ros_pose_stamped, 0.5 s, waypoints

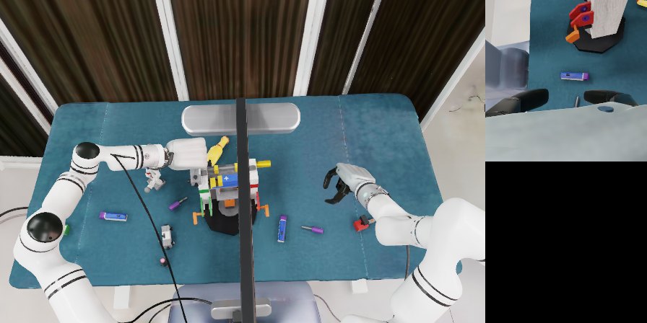R 393 -251 257, -7 64 -76, 98 -8 -16, 39, tips -11 95 125, -26 126 149, -24 69 86, -40 74 74, -55 78 62. L 498 112 270, 26 2 -97, 5 -100 0, 36, tips -12 93 123, 3 126 151, 10 72 83, 28 75 80, 45 79 71. Camera -43 0 1238, 49 -2 -87, -6 -100 -1
right_pose: {position: {x: 0.3934, y: -0.2512, z: 0.2573}, orientation: {x: -0.710, y: -0.614, z: -0.196, w: 0.283}}
right_gripper: {position: 0.0391}
right_thumb: {thumb_x: -0.0106, thumb_y: 0.0949, thumb_z: 0.1245}
right_index: {index_x: -0.0258, index_y: 0.1257, index_z: 0.1494}
right_middle: {middle_x: -0.0239, middle_y: 0.0688, middle_z: 0.0859}
right_ring: {ring_x: -0.0395, ring_y: 0.0744, ring_z: 0.0735}
right_little: {little_x: -0.0554, little_y: 0.0776, little_z: 0.0621}
left_pose: {position: {x: 0.4976, y: 0.1122, z: 0.2701}, orientation: {x: -0.991, y: -0.024, z: -0.130, w: 0.005}}
left_gripper: {position: 0.0361}
left_thumb: {thumb_x: -0.0121, thumb_y: 0.0929, thumb_z: 0.1231}
left_index: {index_x: 0.0028, index_y: 0.1259, index_z: 0.1509}
left_middle: {middle_x: 0.0102, middle_y: 0.0724, middle_z: 0.0833}
left_ring: {ring_x: 0.0284, ring_y: 0.0753, ring_z: 0.0798}
left_little: {little_x: 0.0450, little_y: 0.0793, little_z: 0.0707}

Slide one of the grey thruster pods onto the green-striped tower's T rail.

right_pose: {position: {x: 0.3934, y: -0.2511, z: 0.2570}, orientation: {x: -0.710, y: -0.614, z: -0.196, w: 0.283}}
right_gripper: {position: 0.0444}
right_thumb: {thumb_x: -0.0105, thumb_y: 0.0952, thumb_z: 0.1241}
right_index: {index_x: -0.0258, index_y: 0.1249, index_z: 0.1492}
left_pose: {position: {x: 0.4977, y: 0.1061, z: 0.2698}, orientation: {x: -0.991, y: -0.022, z: -0.129, w: 0.004}}
left_gripper: {position: 0.0000}
left_thumb: {thumb_x: -0.0120, thumb_y: 0.0928, thumb_z: 0.1232}
left_index: {index_x: 0.0028, index_y: 0.1256, index_z: 0.1509}
